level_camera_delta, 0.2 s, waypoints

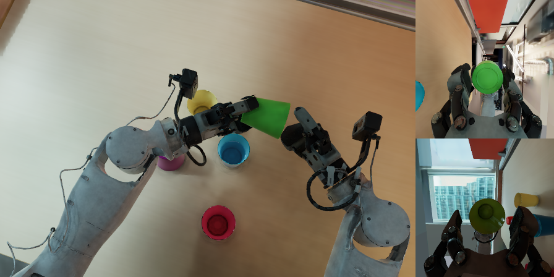R 167 705 257, -54 1 84, 3 100 0, 96. L 84 706 278, 93 2 37, 3 -100 -2, 59. Camera 939, 0 96 29, 100 0 0

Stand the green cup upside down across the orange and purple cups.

R505504503505494473501 L469499506512505518459
